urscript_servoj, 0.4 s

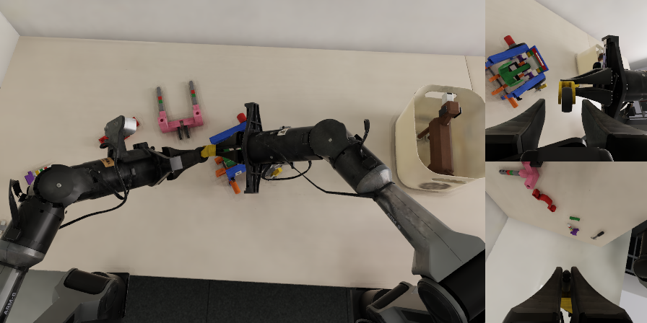R joints 34 90 -69 61 45 78, 262 53 264, 12 83 -55, -96 -5 -29, 7. L joints -14 57 -47 -53 50 10, 231 112 298, 47 -70 -53, -18 -66 73, 37. Camera -3 0 878, 37 2 -93, 6 -100 0
servoj([0.5977, 1.5734, -1.2063, 1.0676, 0.7902, 1.3607]) # right
rq_move(236) # right
servoj([-0.2495, 0.9946, -0.8133, -0.9301, 0.8757, 0.1711]) # left
rq_move(155) # left

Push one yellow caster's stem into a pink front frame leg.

servoj([0.5977, 1.5734, -1.2063, 1.0667, 0.7902, 1.3608]) # right
rq_move(255) # right
servoj([-0.3961, 1.0537, -0.7969, -0.9370, 0.6836, 0.1506]) # left
rq_move(152) # left
